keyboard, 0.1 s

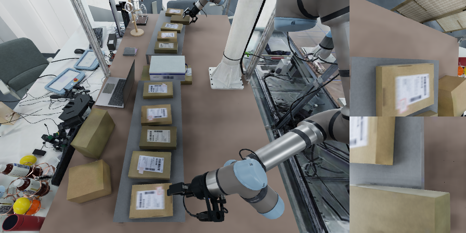R 119 804 1817, -64 77 7, 76 64 -8, 87. L 7 661 113, -63 77 -3, -77 -63 -4, 88. Camera 918, 0 81 58, 100 0 0

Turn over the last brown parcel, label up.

-
